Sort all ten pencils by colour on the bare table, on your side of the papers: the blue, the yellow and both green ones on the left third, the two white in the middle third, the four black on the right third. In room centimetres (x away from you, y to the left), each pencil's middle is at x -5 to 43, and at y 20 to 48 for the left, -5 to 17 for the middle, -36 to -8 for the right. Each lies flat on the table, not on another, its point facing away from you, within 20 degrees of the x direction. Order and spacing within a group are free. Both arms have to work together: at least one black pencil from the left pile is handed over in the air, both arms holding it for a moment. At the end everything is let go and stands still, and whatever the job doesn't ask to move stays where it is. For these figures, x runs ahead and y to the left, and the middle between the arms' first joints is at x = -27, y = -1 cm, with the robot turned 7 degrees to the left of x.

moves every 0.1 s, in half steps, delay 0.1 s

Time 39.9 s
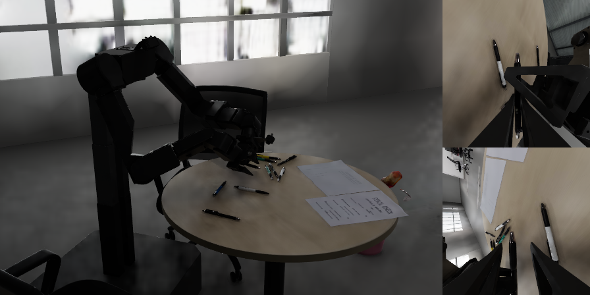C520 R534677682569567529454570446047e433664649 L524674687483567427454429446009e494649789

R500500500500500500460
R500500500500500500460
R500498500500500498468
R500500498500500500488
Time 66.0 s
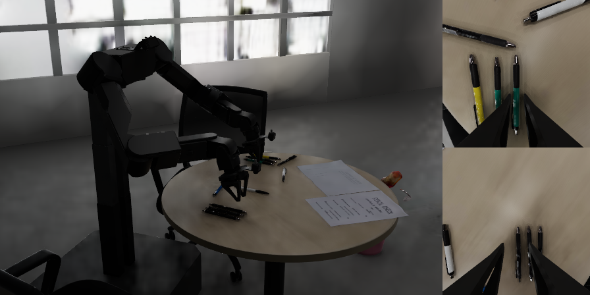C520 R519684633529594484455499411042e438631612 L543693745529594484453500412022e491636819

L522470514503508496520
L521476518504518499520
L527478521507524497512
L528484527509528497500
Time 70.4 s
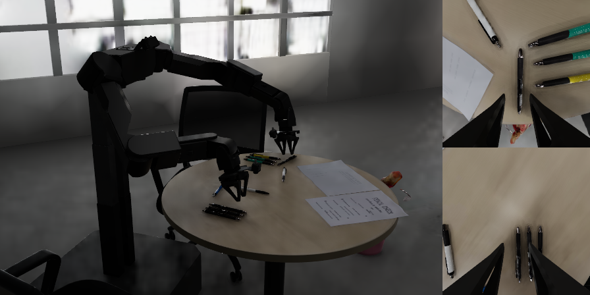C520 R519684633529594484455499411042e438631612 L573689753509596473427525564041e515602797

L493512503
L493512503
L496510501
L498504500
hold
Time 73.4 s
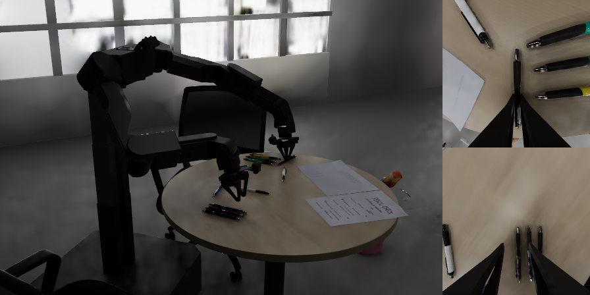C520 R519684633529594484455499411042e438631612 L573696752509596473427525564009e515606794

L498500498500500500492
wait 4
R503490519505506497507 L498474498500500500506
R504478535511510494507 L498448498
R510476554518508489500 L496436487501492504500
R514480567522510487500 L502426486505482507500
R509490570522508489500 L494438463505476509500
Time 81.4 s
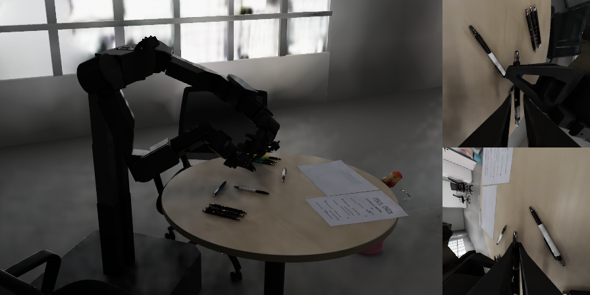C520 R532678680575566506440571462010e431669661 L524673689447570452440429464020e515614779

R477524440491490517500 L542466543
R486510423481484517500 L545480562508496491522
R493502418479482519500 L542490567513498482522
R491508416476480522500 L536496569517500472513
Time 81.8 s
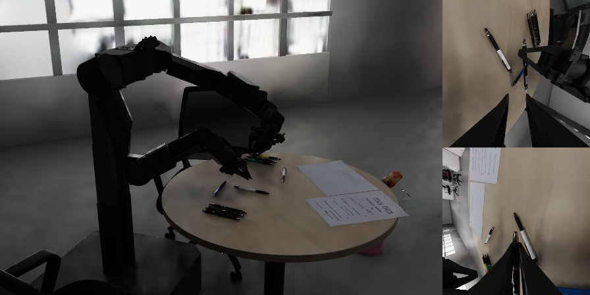C520 R527682668565576509437560450010e430664647 L533669699452574453436434461040e516610785

R489514415476480522500 L524502563519502471500
R489516415474482522500 L518508564521504473500
R487516417474482522500 L520508564521504471500
R489516427472480520500 L520508562519502471500
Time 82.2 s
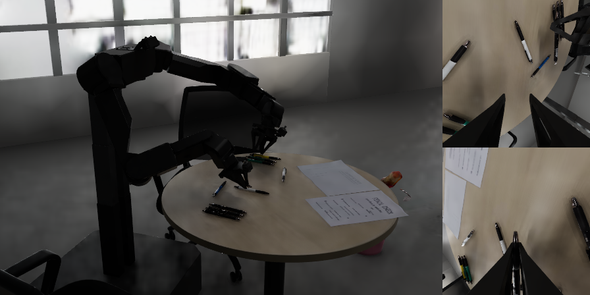C520 R524685654550587505437540433010e433654631 L539671711469588465424455453041e516605793

R492514434473482518500 L517506557519502473500
R496510459484490514500 L506502535513502484500
R498510465482490511500 L503500521511504483500
R497514467477484515500 L507502521516502474500
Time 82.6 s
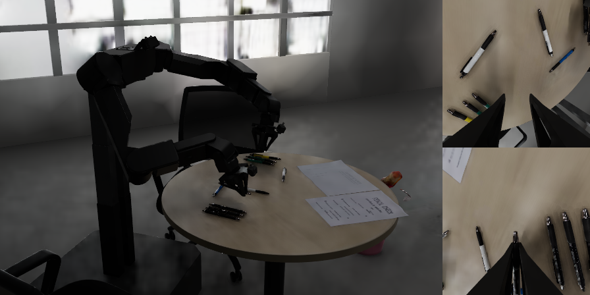C520 R523688647541591500442525422010e436645622 L542672719484595473418472450041e515601798

R496518463471482518500 L504504527521502471500
R498516461469482515500 L502506525519504471500
R498516473476484512500 L496510512516504478500
R499516480480490509500 L493512507512504486500
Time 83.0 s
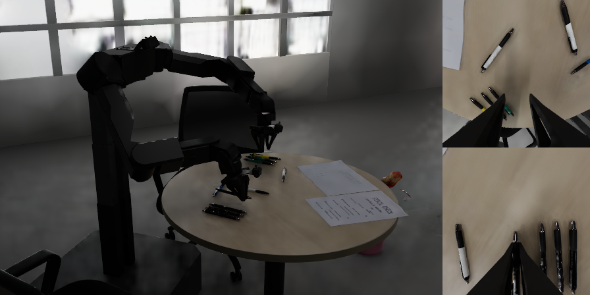C520 R522692644532594489453506412010e439640620 L544674723503599486415495447041e516599798

R499514482489496504500 L495508503508504491500
R502510486 L494500497
R502510490 L497498495
R502512490 L498498498
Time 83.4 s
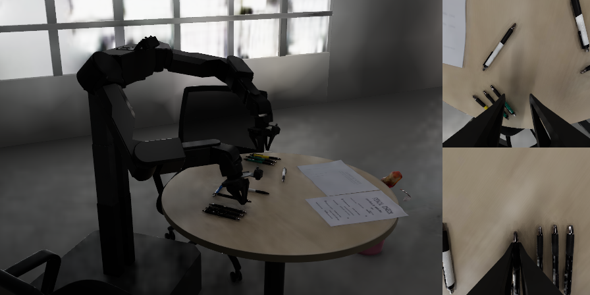C520 R522694642530594485455500411010e441639620 L544675724506599488415499447041e516598798

R501512494
R498514498
R498510500
R498506500
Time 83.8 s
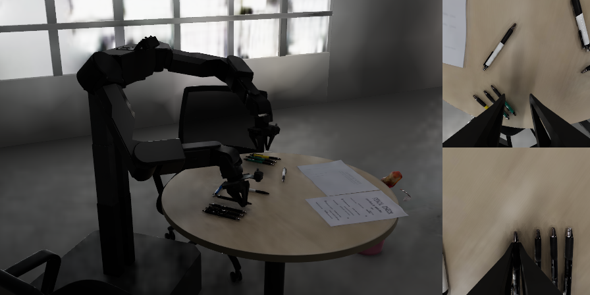C520 R522695641530594484454499411010e440639620 L544675724507599488415500448041e516598798

hold
hold
R502502500500500500514
R502502500500500500514
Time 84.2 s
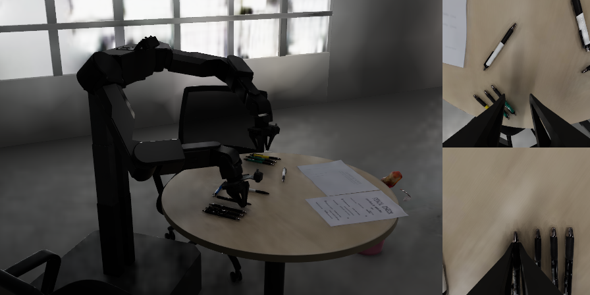C520 R522695641530594484454499411013e440639620 L544675724507599489415500448041e516598798

R502502500500502500510
hold
R501500504
R501500506
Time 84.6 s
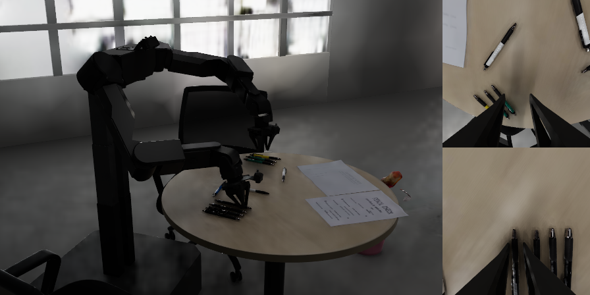C520 R522696640530594484454499411023e440639620 L544675724507599489415500448041e516598798

R501500506
R501500504
hold
hold
hold
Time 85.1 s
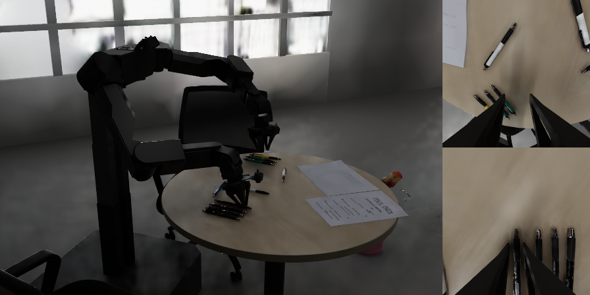C520 R522696641530594484454499411023e441639620 L544675724507599489415500448041e516598797

R500478500 L509504491498506498500
R500456500 L521510485497514495500
R501446506 L529514484495518495500
R505440505497496493500 L535516494495516493500
R491462507496486497520 L539518498497516493500
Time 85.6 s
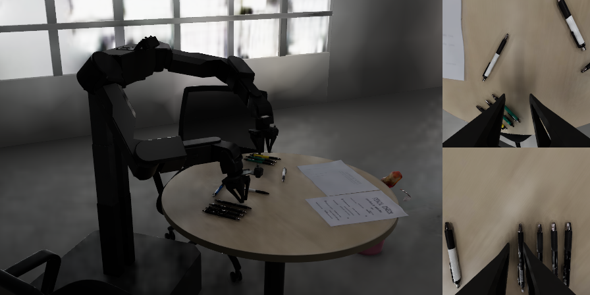C520 R522689645530595486454502411023e441638619 L547676720509598483408502462041e516599795

R482478509496476499520 L535518494497518493500
R480484511496466499511 L536516490495518493500
R479486517496462499500 L536514492495518493500
R477492517496462499500 L539516496495518493500
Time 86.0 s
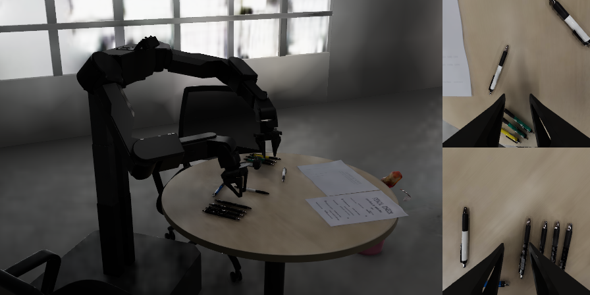C520 R519686649532594492474501403042e439636616 L551679716510597477403505478041e517599791

R477496519498460500500 L537518494495518495500
R477496517498462500500 L537518494495518495500
R475496514496464499500 L537518494495518495500
R475498516498462500500 L537520498495516495500e502514474
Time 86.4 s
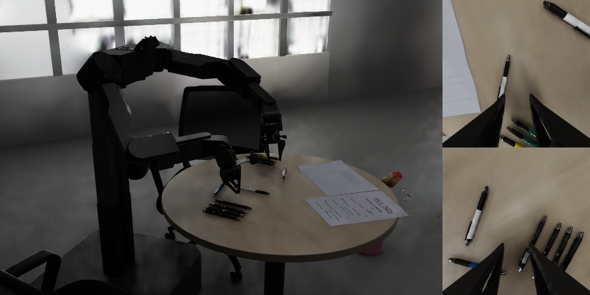C520 R516686656534594501502501400042e437634613 L556683713508595470400507496041e518600786

R475496518498462500500 L539520498493516495500e501514470
R478494513496464499500 L533524495490514498500
R480492513496462499500 L526536500494516497500
R482492513496462499500 L520540503496512499500
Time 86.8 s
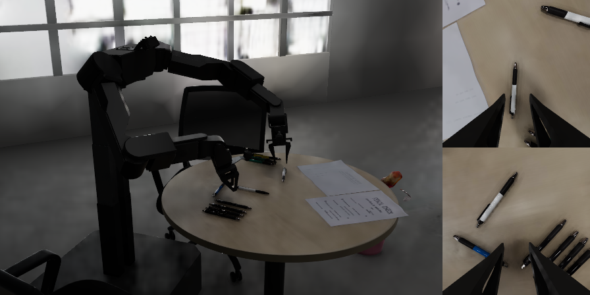C520 R512687663532594512531501405042e435631611 L562685710508592462402513513041e519601779

R480494513496462499500 L515542508498506502500
R480496513498462500500 L512542512
R480496513498464500500 L504542513
R483498507496466499500 L498538512
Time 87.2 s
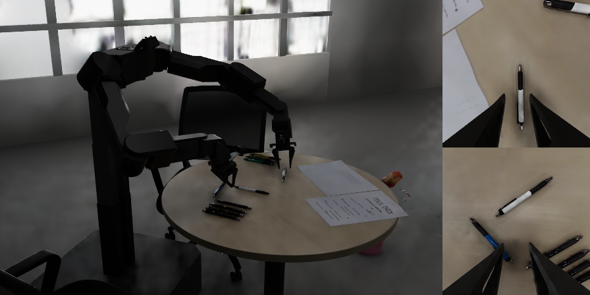C520 R508686670528594521558501418042e436628609 L565689709507591460402514516041e519602773

R480500509496464501500 L496534510
R483502507496464501500 L496532510
R485504506496466501500 L496532510
R487506504496466499500 L494530509
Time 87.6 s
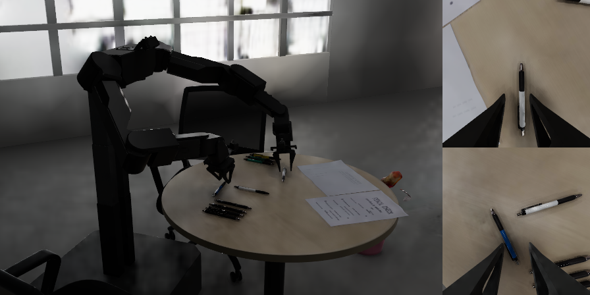C520 R504686675521594528578501438042e438625609 L566692709507591460402514516041e518604770

R491508507496464499500 L492528511
R495510505496464499500 L492524511
R501508508496464499500 L494524509
R502510502496472499500 L494524509
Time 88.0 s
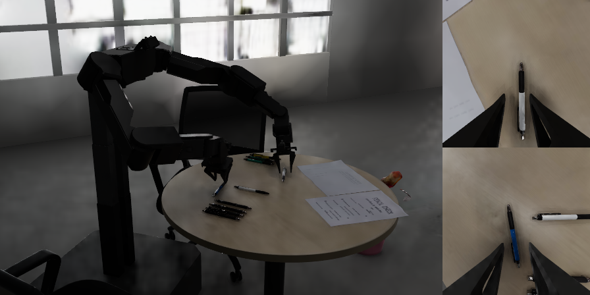C520 R501688679512593534592501462042e442623610 L566693709507591460402514516041e518605769

R505512497496480499500 L492526509
R503514492496490501500 L492524509
R506514491 L492522511
R505512495 L492518509
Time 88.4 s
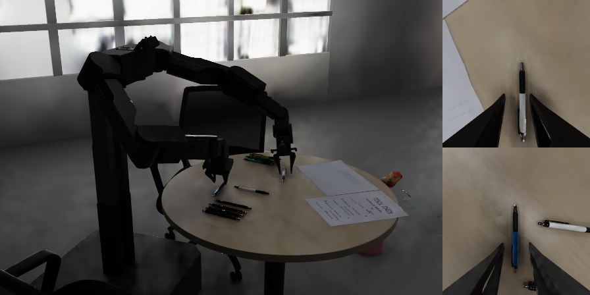C520 R501690679510593534595501470042e445622611 L566694709507592460402514516041e518605769

R501512494 L492518509
R499512496 L492518509
R499508496 L492518509
R498508498 L493514507
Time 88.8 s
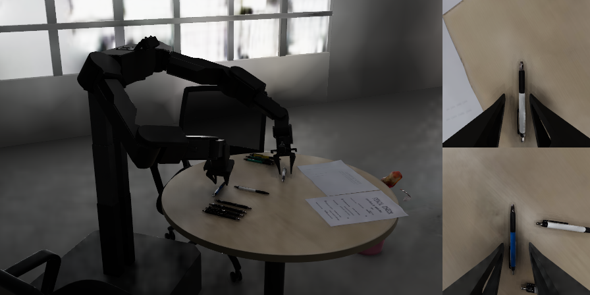C520 R502691679510594534595500470042e445622612 L565695710506592461402513515041e518605768

R496506497e496508501 L497508504
R496506497
R498506498
R503502496
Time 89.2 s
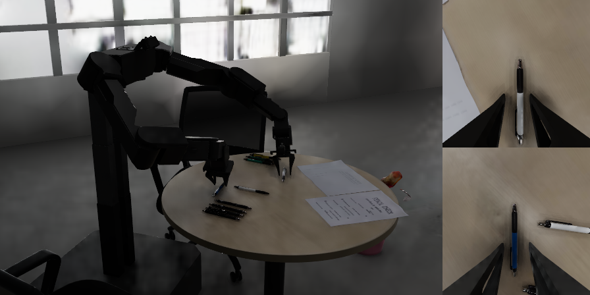C520 R501692679509594534596501471042e445623612 L565696710506592461402513515041e518606768

hold
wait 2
L498504500
L498506500
L498506500502500500460
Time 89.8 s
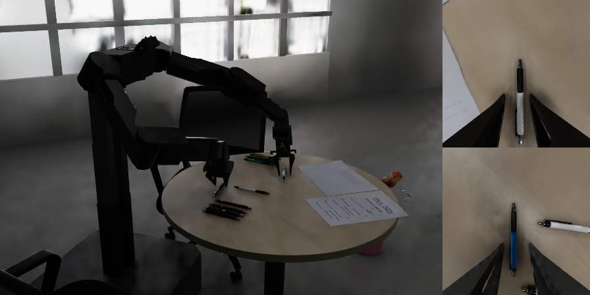C520 R501692679509594534596501471042e445623612 L565696710506592461402513515041e518606768

L496506499502502500460
L500502500500500500474
L504502503500498498491
L502502502500498500491
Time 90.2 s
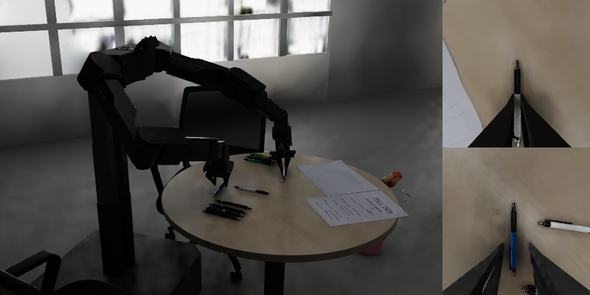C520 R501692679509594533596501471042e445623612 L565696710505592461402512516009e518606768

L500500502500500500491
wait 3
L501500504
L501502504
L503502505
L503500505
hold
R498500502500502498495 L502472502500500500506
R495500503500502498495 L500442502
R491500507500500500492 L499432496498490500500
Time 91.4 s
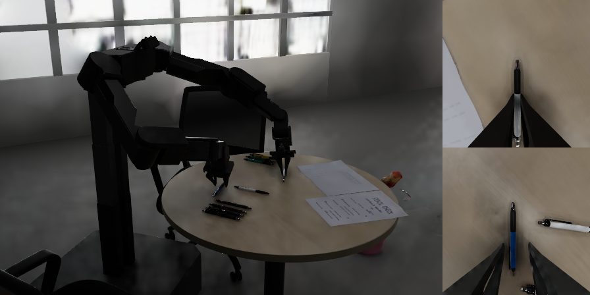C520 R502692678510594533595500470037e444623612 L563695710504593463402511516010e518606770

R487504506502500500495 L506428487496478499500
R487506508 L495446471494472501500
R485508506502502500500 L483462457494468501500
R489506504 L473476455493468503500
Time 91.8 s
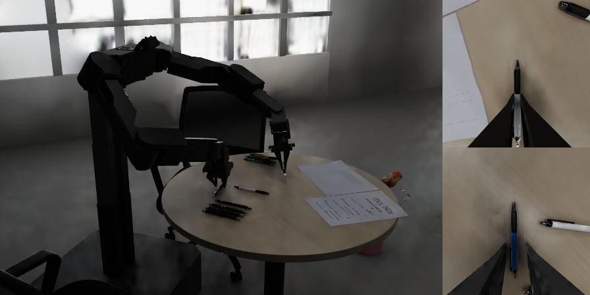C520 R501693679511594532595500469032e444624612 L564687705514593465401512493010e518605776

R489506502 L462494459495470505500
R492506501 L465498464495468505500
R492508501 L468490458493468505500e491536505
R492510501 L467488452493470505500e491538494
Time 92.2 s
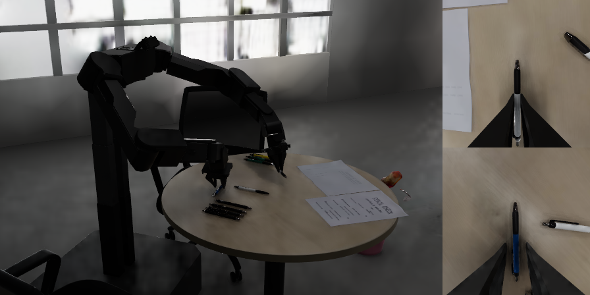C520 R500694679511594532595500469032e444625612 L559688700520593470406509466010e517610777

R492514499 L463490441491470505500
R494512501 L460488435493472503500
R494510501 L462486435493470503500
R494508499 L463490441491470505500
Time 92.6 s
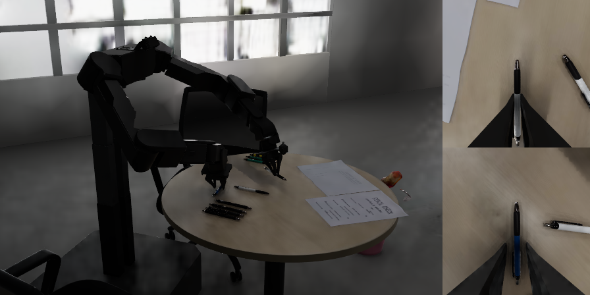C520 R500695680511594533595499469032e443625612 L554688692527593475419508442010e515617773

R496506501 L463494443491470505500
R494506501 L467498450493468503500
R496504499 L471498451493470503500
L478500460491468503500
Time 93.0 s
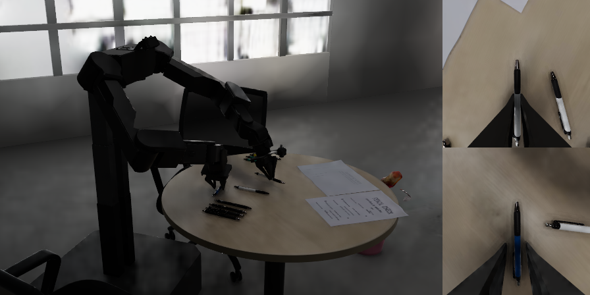C520 R500696680511594533595500469032e443626612 L548690685531593479436505423010e512622764

L487504469493466503500
L493508481495474503500
L500508486496480501500e483526479
L507506495496488501500e489520492
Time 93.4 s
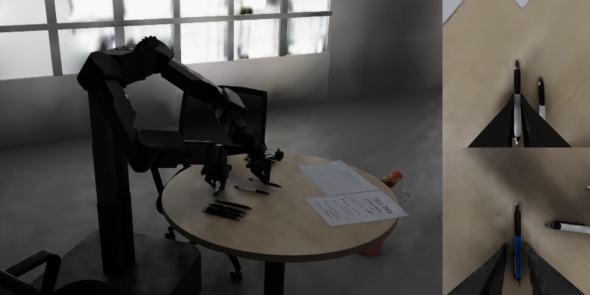C520 R500696680511594533595500469032e443626612 L545692681534592483452502413010e509627758

L505508497496496501500
L507504497
L507502495
L505504495
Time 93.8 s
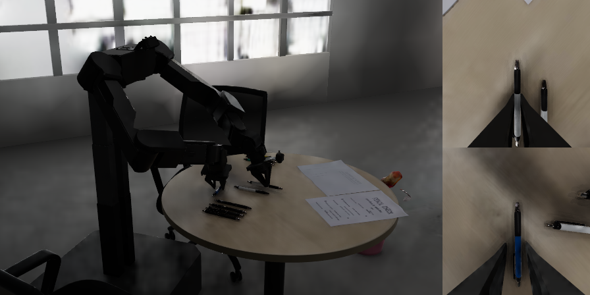C520 R500696680511594533595500469032e443626612 L545695681534593484453502412010e508630757

L503504494
L503500494
L503494494
L503492494
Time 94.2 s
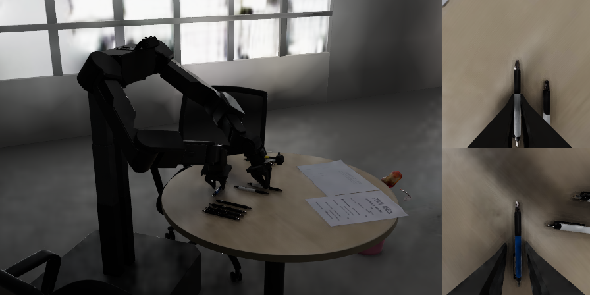C520 R500696680511594533595500469032e443626612 L545696681534593484453502412010e507630757

L503492492
L503492492498498502514
L503492492498498502514
L503494494498500500510
L504494499
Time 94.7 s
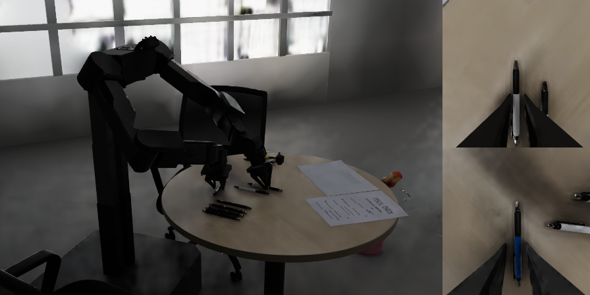C520 R500696680511594533595500469032e443626612 L545696680534593483454501411022e507630756

L504494501
L504496501
L504496501
L504498501
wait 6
R500500500500502500468
R500500500500502500468
R500500502500500502483
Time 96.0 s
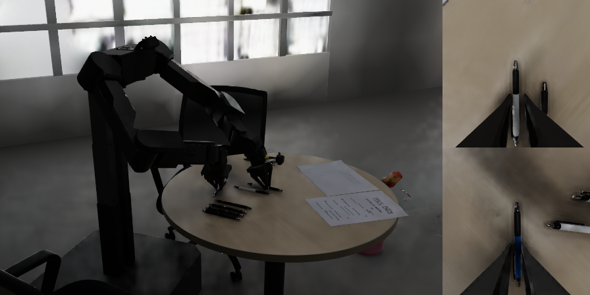C520 R500696680511594533595500469010e443626612 L545696680533593483454501411022e507630756

R498500502500500502492
R502500498498500500492
R500500498498500500492
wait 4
R500482500500500500506 L500474500
R500464500 L500450500
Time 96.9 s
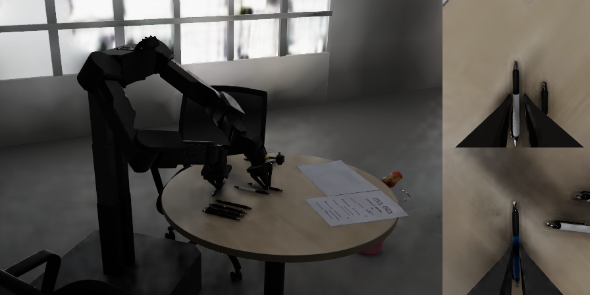C520 R499696679510594532595501468010e443626612 L545695681533593484455501411022e508629757

R504456503504510503500 L506440501
R506452499505520505500 L512450512
R508456491507528507500 L518468527493496505526
R506458489509534509500 L521472532484490510526
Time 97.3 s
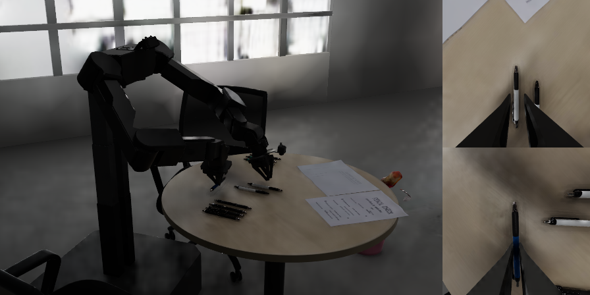C520 R499690680508594533590508456010e442625611 L547685681532593481455498411033e510626760

R509462483511536510500 L525470534476484510515
R509466483513534510500 L521472534471484514500
R516474486513534510500 L513474534469484515500
R526478492513534510500 L508478540469484513500
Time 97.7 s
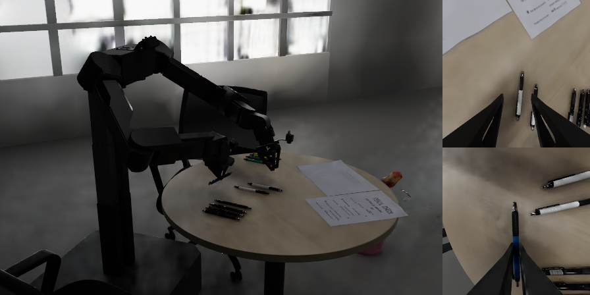C520 R502684677509593537574519435010e440625609 L553677686527590467466476409047e510627770

R533482499515536510500 L494474536470484511500
R536486504515536508500 L480472533470484511500
R537490510515536508500 L461478518468486511500e458564548
R538488518517534507500 L451488512468486509500e447574540
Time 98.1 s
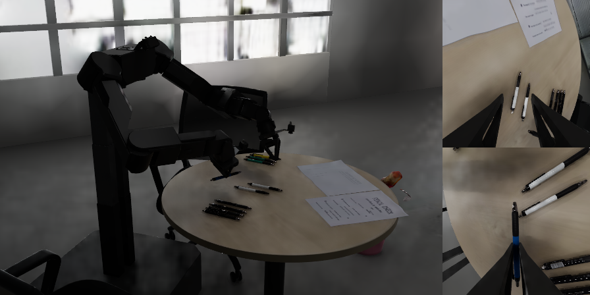C520 R508681676512590541552530420010e439626610 L552669691525583450480454414047e506635780

R540488519519534505500 L445498503466486509500
R540490515517536505500 L441498501466486509500
R540490515517536505500 L444500497466486507500
R539486520520534503500 L439504488465488506500
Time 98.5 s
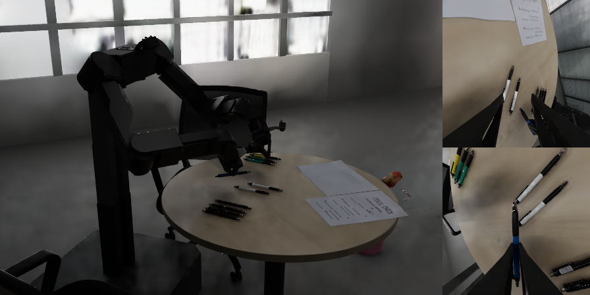C520 R515680677518586547529541413010e440630613 L545668693530571436493435424047e494649785

R535486520520536501500 L437512474463488504500
R529486519520536499500e492542525 L437518466463488504500
R519488519516526499500e490538523 L450522468471490505500
R516484527515518496500 L464522470479494505500
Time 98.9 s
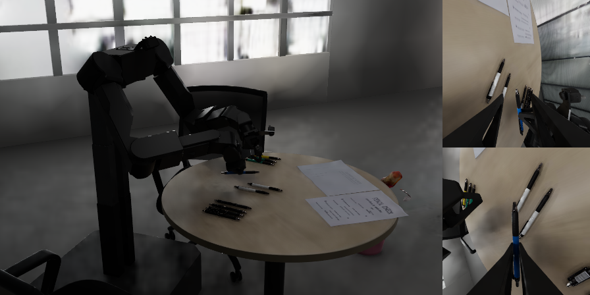C520 R520679678528582550505551414010e439635616 L536671689537555425500419441047e481661785

R516480527509508495500 L480516474489498504500
R512476524505500495500 L483520479
R508480524 L487522482
R506480523 L487522482
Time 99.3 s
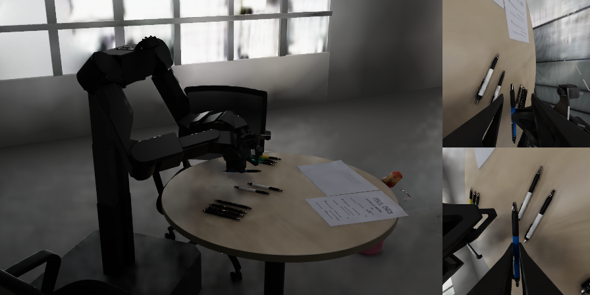C520 R521678680531580551501553415010e439638618 L535671685538551422500416445047e476664782

R506480523 L487520482
R506480523 L487518482
R507482519 L487516482
R508482515 L485516479
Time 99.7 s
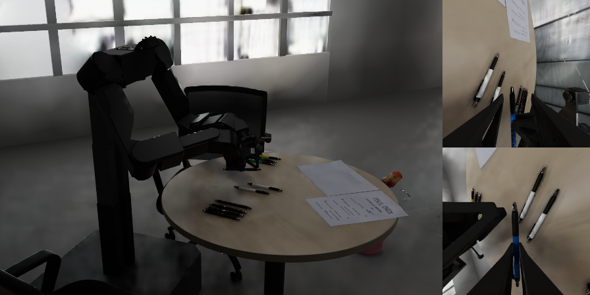C520 R521677682531580551501554416010e440638619 L536673683537551422501416446047e476665780

R508484513 L485516481
R508484513 L484514483
R508484513 L486510488
R505488509 L485508490
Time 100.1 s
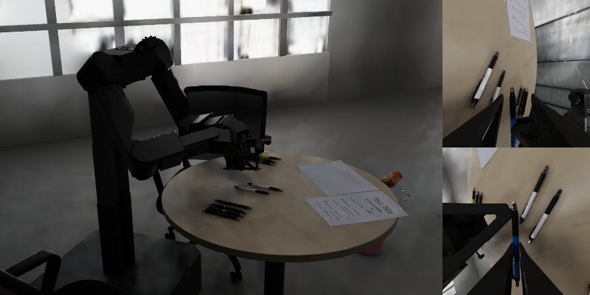C520 R522676683531580552502554416010e440638619 L535674682537551422502416446047e476665779

R503492505 L485508490
L485508490
L491504492
L494504497
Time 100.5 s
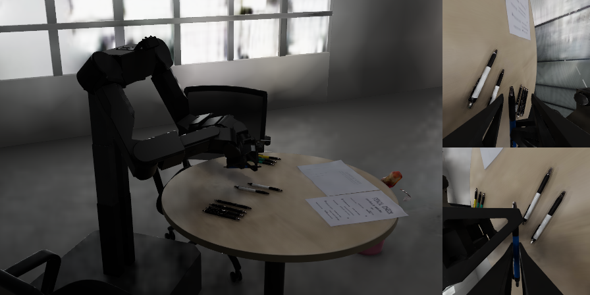C520 R522675684531579552503554416010e440638619 L534674681536551422501416446047e476665779

L496504499
L496504499
L498504500
L498504500
L498504502
hold
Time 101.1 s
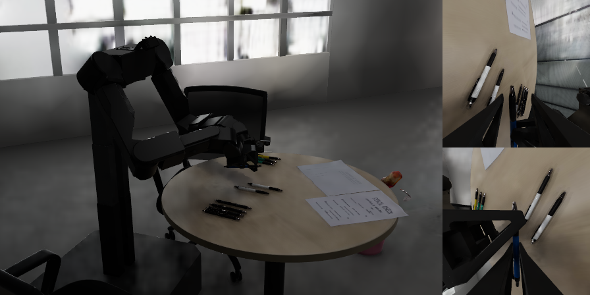C520 R522675684531579552503554416010e441638619 L534675681536551422501416446047e475665779

hold
hold
L500498500500500500460
L500500500500500500460
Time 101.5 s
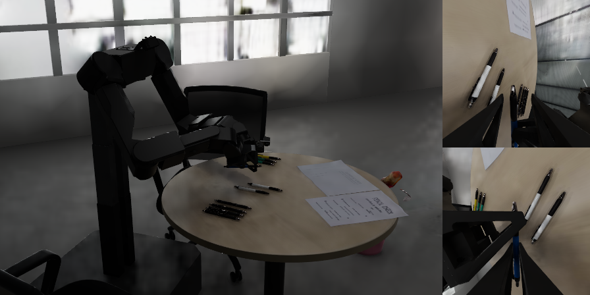C520 R522675684531579552503554416010e441638619 L534675681536551422502416446033e475665779

L500498500500500498467
L498496498498500500488
R498504500 L498498500500500500492
R498504500 L498498498500500500492
